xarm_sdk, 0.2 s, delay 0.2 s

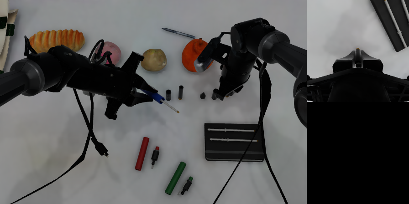R 421 -165 47, 0 0 -100, -80 60 0, 10. L 355 36 154, 14 -69 -71, -71 43 -56, 14. Camera -1 6 841, 44 2 -90, 0 -100 -3
right.set_servo_cartesian([421.4, -165.4, 46.9, -180.0, 0.2, -126.6])
right.set_gripper_position(87)
left.set_servo_cartesian([354.7, 36.0, 154.3, -141.8, -25.1, -140.0])
left.set_gripper_position(120)

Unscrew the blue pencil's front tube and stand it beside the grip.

right.set_servo_cartesian([419.5, -166.4, 42.5, -180.1, -0.1, -126.5])
right.set_gripper_position(202)
left.set_servo_cartesian([354.7, 36.0, 154.5, -141.8, -25.1, -140.0])
left.set_gripper_position(0)
